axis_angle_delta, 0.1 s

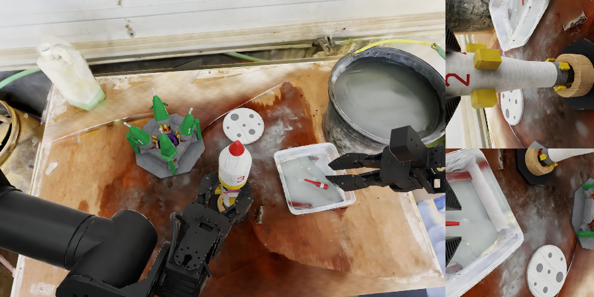R 387 -289 110, 27 59 -76, 91 -41 1, 28. L 352 -40 193, 73 -42 -53, 51 86 1, 46. Camera 155 -5 761, 44 -3 -90, -7 -100 0

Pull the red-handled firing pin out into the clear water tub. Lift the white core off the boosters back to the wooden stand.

right position: 0.0 0.0 0.0; rotation: -0.33 -0.12 -0.94 0.1; gripper: 2.9
left position: 0.1 0.1 -0.5; rotation: -0.25 0.52 0.82 0.3; gripper: 0.0
